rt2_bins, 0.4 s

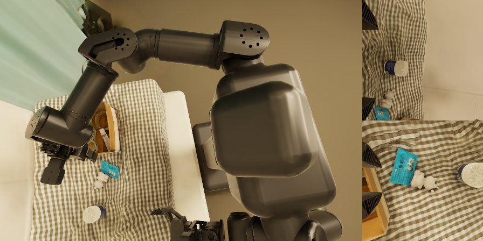R 561 -58 169, 1 22 -97, 95 -29 -5, 37. L 366 229 177, 96 -15 -24, -15 -99 1, 94. Camera 208 31 953, -4 -22 -97, -99 17 0

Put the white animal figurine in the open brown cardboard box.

0 133 163 107 138 116 93 151 128 128 128 128 128 128 0
